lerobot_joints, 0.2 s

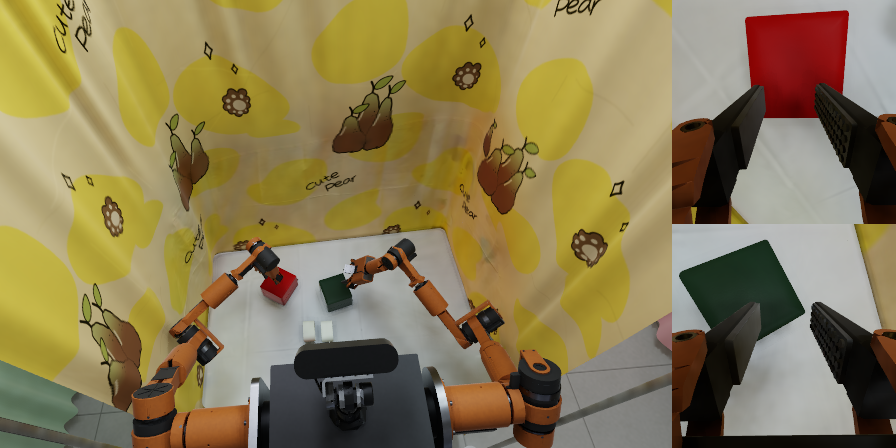R joints 142 -85 -127 -73 39 84 -41, 546 -44 148, 34 36 -87, 93 -25 26, 38. L joints -126 -83 142 -85 -25 97 -18, 567 229 138, 16 -1 -99, -55 -83 -8, 38. Camera -137 13 1481, 57 -2 -82, -8 -100 -3
{"right_j1.pos": 142.3, "right_j2.pos": -85.4, "right_j3.pos": -126.8, "right_j4.pos": -72.8, "right_j5.pos": 39.2, "right_j6.pos": 84.0, "right_j7.pos": -41.1, "right_grip.pos": 53, "left_j1.pos": -126.0, "left_j2.pos": -83.4, "left_j3.pos": 142.1, "left_j4.pos": -85.0, "left_j5.pos": -25.3, "left_j6.pos": 96.6, "left_j7.pos": -17.7, "left_grip.pos": 53}

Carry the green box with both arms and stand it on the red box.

{"right_j1.pos": 145.0, "right_j2.pos": -79.7, "right_j3.pos": -136.9, "right_j4.pos": -72.1, "right_j5.pos": 49.2, "right_j6.pos": 74.8, "right_j7.pos": -54.3, "right_grip.pos": 55, "left_j1.pos": -126.1, "left_j2.pos": -83.5, "left_j3.pos": 142.1, "left_j4.pos": -84.5, "left_j5.pos": -25.4, "left_j6.pos": 96.6, "left_j7.pos": -17.6, "left_grip.pos": 55}
